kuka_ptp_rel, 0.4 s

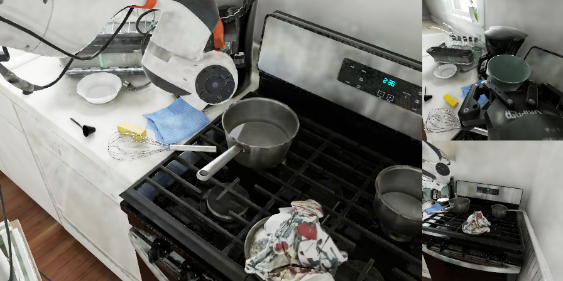R joints 5 2 -4 -123 84 131 58, 648 155 254, 49 76 -43, 86 -49 11, 80. Camera 152 -604 839, 39 61 -69, 84 -54 0

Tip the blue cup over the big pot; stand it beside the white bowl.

PTP_REL {A1 4.53, A2 0.49, A3 4.73, A4 -2.76, A5 6.85, A6 4.36, A7 -1.64}
GRIP(39.8)
